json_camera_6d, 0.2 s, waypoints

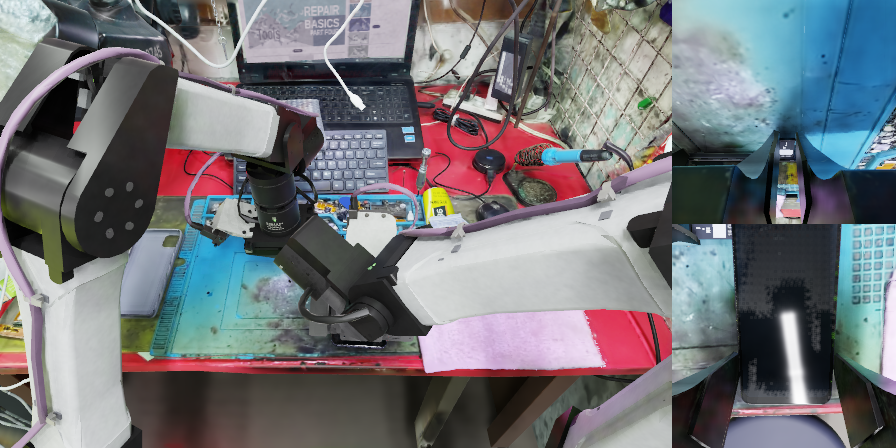R 33 129 606, 3 6 100, 100 4 -4, 75. L -38 59 678, 5 68 73, 6 -73 68, 13. Camera 558, 0 -67 -75
{"right": {"position": [0.033, 0.129, 0.606], "rotation": [0.047, -0.997, 0.060, 0.998, 0.045, -0.037], "gripper": 0.075}, "left": {"position": [-0.038, 0.059, 0.678], "rotation": [-0.997, -0.008, 0.073, 0.055, -0.733, 0.678], "gripper": 0.013}}

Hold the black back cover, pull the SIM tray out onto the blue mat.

{"right": {"position": [0.036, 0.131, 0.606], "rotation": [0.041, -0.997, 0.061, 0.998, 0.038, -0.054], "gripper": 0.034}, "left": {"position": [-0.055, 0.058, 0.675], "rotation": [-0.999, -0.039, 0.036, 0.054, -0.735, 0.676], "gripper": 0.000}}
